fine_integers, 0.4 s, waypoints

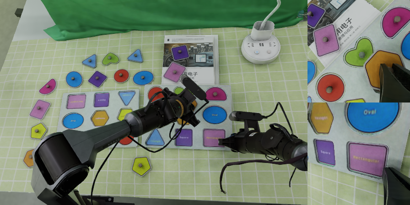R 227 -137 24, 25 40 -88, 9 -92 -39, 1. L 332 -3 87, 48 -27 -83, -70 -69 -18, 12. Camera 1 -5 837, 41 13 -90, 6 -99 -12
22711,-13724,2374,-27096,-590,-3706,89,33164,-337,8748,27003,-12110,8845,1187

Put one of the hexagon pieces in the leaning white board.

22580,-13876,2178,-27205,-652,-3613,182,30561,940,5668,27069,-12684,8190,764
